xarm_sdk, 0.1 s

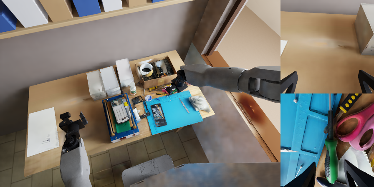R 552 -360 26, 0 -1 -100, 97 26 0, 42. L 549 338 121, 89 6 -44, 7 -100 0, 89. Base. Head -18 62. Camera 178 37 915, 43 -14 -89, -32 -95 -1
right.set_servo_cartesian([552.1, -359.6, 25.7, -180.0, 0.7, 104.9])
right.set_gripper_position(395)
left.set_servo_cartesian([548.5, 337.8, 121.0, 179.6, -63.7, 4.3])
left.set_gripper_position(843)
base.move(0.0, 0.0, 0.0)
head.move(-18.2, 62.2)

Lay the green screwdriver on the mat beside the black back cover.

right.set_servo_cartesian([547.8, -356.6, 17.3, -179.7, 0.1, 104.6])
right.set_gripper_position(379)
left.set_servo_cartesian([548.5, 337.8, 120.9, 179.6, -63.7, 4.3])
base.move(-0.2, -0.3, 0.0)
